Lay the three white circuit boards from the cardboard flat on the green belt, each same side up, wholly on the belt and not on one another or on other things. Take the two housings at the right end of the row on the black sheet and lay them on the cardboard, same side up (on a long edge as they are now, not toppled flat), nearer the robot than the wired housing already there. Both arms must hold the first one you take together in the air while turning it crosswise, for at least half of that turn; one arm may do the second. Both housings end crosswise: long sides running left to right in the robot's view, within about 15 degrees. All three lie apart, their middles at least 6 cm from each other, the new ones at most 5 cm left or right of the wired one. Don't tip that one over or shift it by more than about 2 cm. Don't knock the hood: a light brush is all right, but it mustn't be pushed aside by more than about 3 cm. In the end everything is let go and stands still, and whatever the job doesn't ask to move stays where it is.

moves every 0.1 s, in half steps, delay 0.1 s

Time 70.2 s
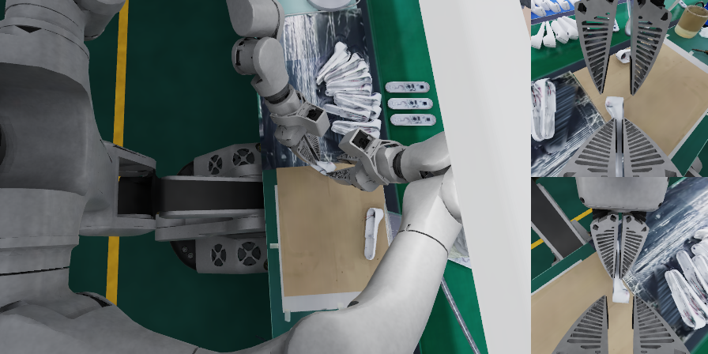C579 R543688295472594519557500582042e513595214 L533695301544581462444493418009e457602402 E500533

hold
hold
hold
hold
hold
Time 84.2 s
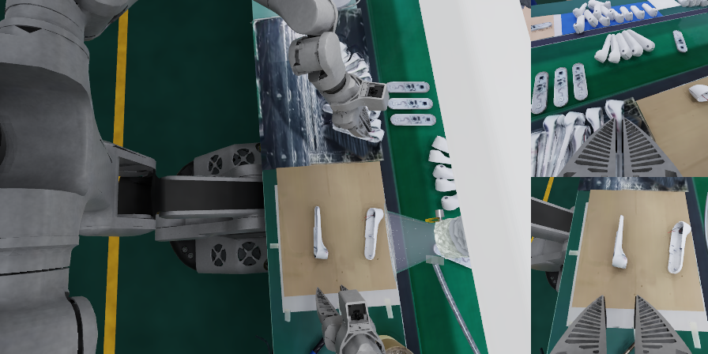C579 R539694218496594534599500511049e470581156 L570695322555582484472500404009e467614394 E500533

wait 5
L477498484498512502509
L455498466498526502500
L446502468500532502500
L442506467500532504500
L442504467500530502500
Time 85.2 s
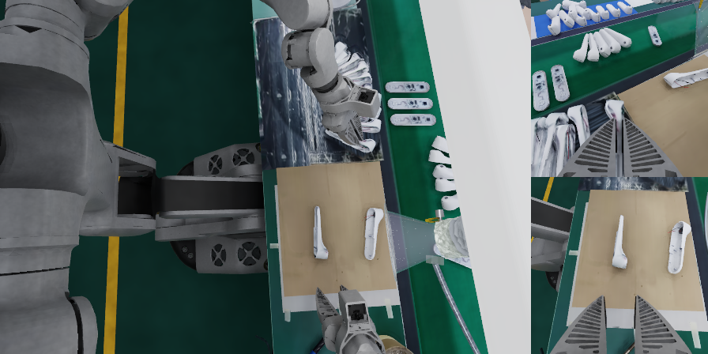C579 R539694218496594534599500511049e470581156 L562695314550582473455498411009e465612396 E500533

L444504467500530502500
L442506467498532502500
L442506467498532502500
L439506465500532504500
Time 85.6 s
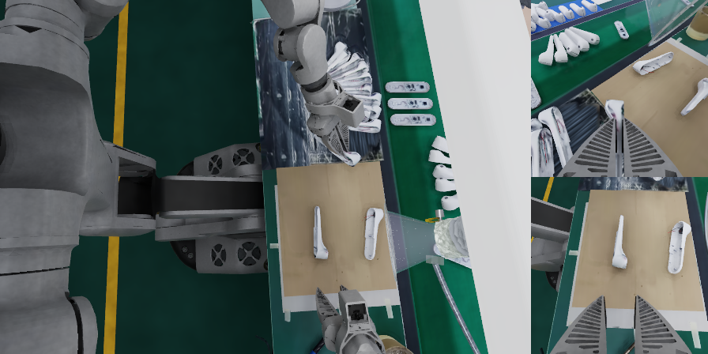C579 R539694218496594534599500511049e470581156 L552694307543582462438496421009e462609398 E500533

L441506465500532504500
L447500464498532502500
L445500463498530502500
L449498462498532502500e510480501
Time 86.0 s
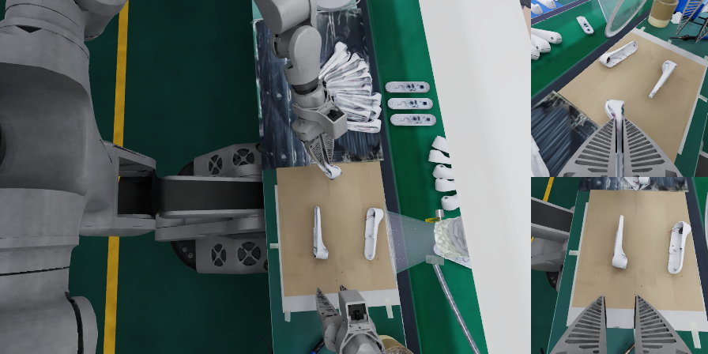C579 R539694218496594534599500511049e470581156 L538695298530582451420493440009e462606399 E500533

L451500460498532500500e514482497
L461492457498532498500
L460496451498534500500
L464496443498532502500
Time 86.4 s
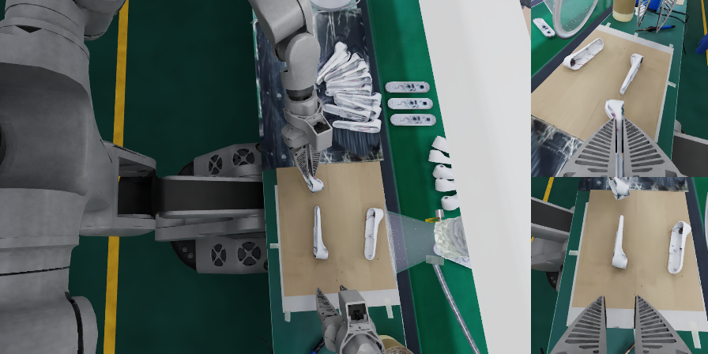C579 R539694218496594534599500511049e470581156 L527696290516582445409491460009e465604398 E500533

L471496439498528500500
L479498436498522498500
L479500434498520500500
L485502433500520500500
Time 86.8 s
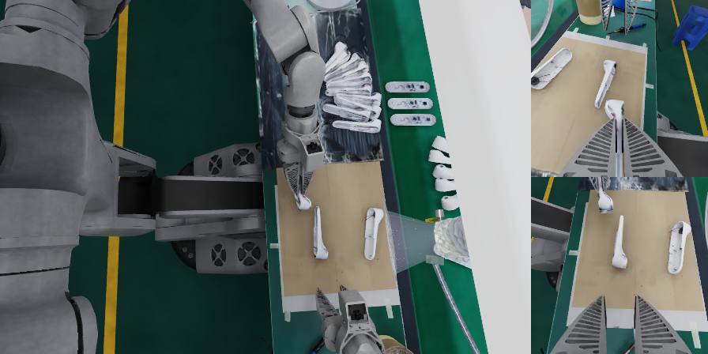C579 R539694218496594534599500511049e470581156 L521696277505581442403490478009e473606393 E500533

L491502431500520500500
L494500429500518498500
L496502429500518498500
L493504431500518500500
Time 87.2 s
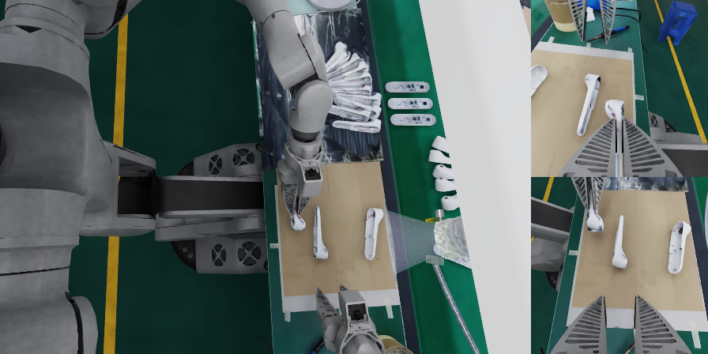C579 R539694218496594534599500511049e470581156 L518697264497581442401490491009e482609384 E500533

L497500436498516500500
L502498456498512498500
L501508466500508498500
L500516470
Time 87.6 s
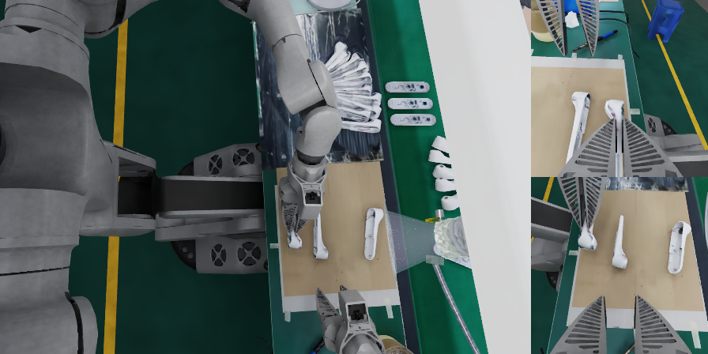C579 R539694218496594534599500511049e470581156 L517697253492581442401490500009e490609375 E500533

L500518470500504500500
L502516478
L499510484
L501512492
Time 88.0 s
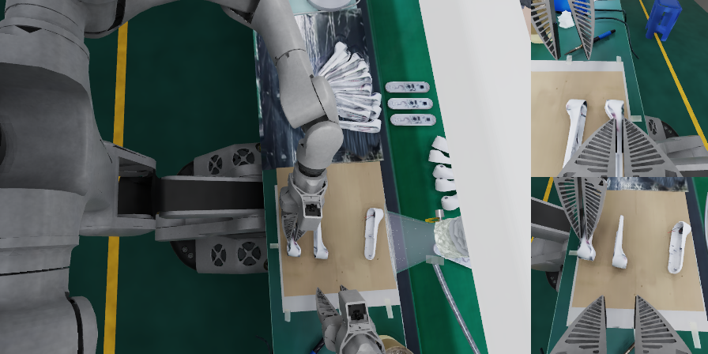C579 R539694218496594534599500511049e470581156 L517700248490581442401490502009e492611370 E500533

L502518500
L502520502
L502514502
L500512502
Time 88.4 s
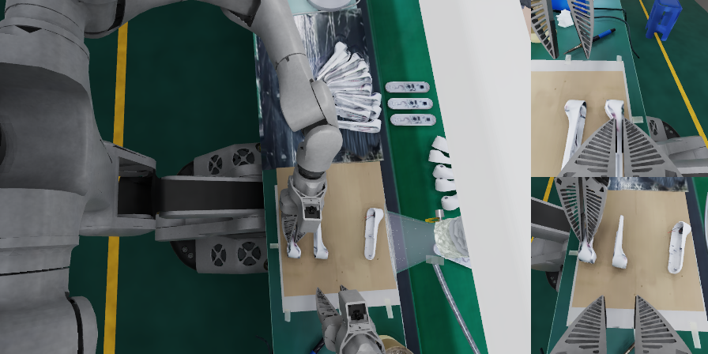C579 R539694218496594534599500511049e470581156 L517702248490581442401490502009e492612370 E500533

L500514502
L498516502
L498514502
L498510502500502500521
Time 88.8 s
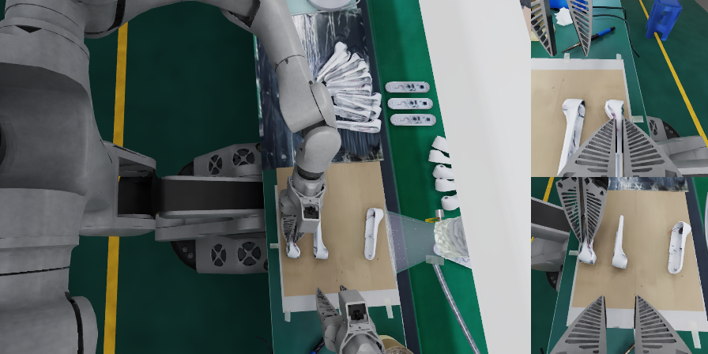C579 R539694218496594534599500511049e470581156 L516703248490581442401490503009e492612369 E500533

L500508502500502500521
L502506502500500498513
L504504502
L502504502
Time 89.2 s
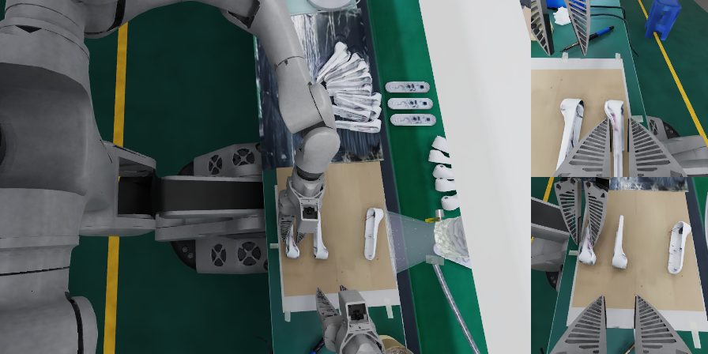C579 R539694218496594534599500511049e470581156 L516704247490581442401490503028e492613369 E500533

L502504504
hold
hold
hold
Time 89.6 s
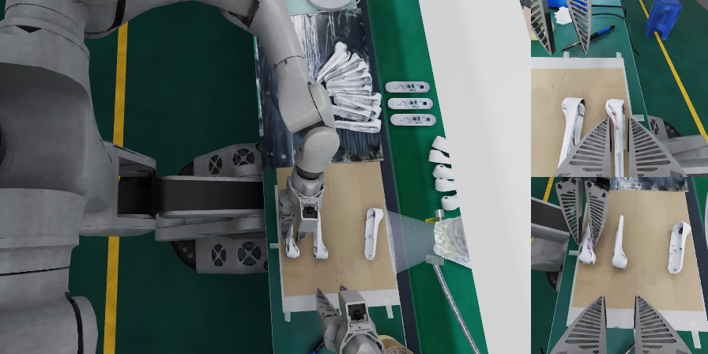C579 R539694218496594534599500511049e470581156 L516704248491581442400491503029e492613370 E500533

hold
hold
L500478506500500500515
L501456514500500500515
L500448524500500502509
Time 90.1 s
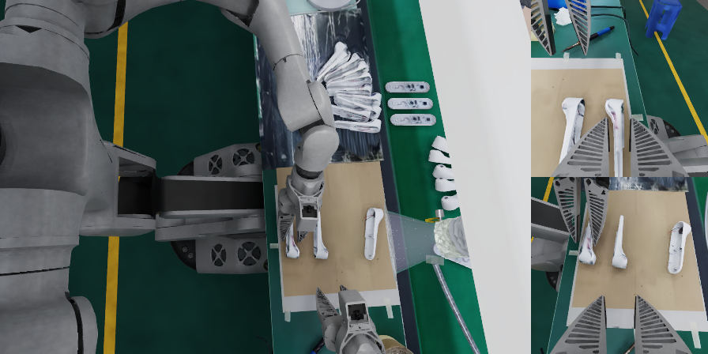C579 R539694218496594534599500511049e470581156 L516702249491581442400491503038e491612371 E500533

L501452532
L503456540
L503456542
L500458544
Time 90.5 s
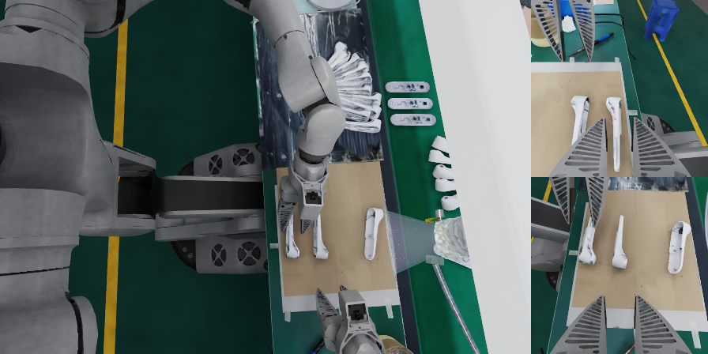C579 R539694218496594534599500511049e470581156 L516694254490581442401491503043e490607375 E500533

L500460544
L502476528
L501488510
L498494500
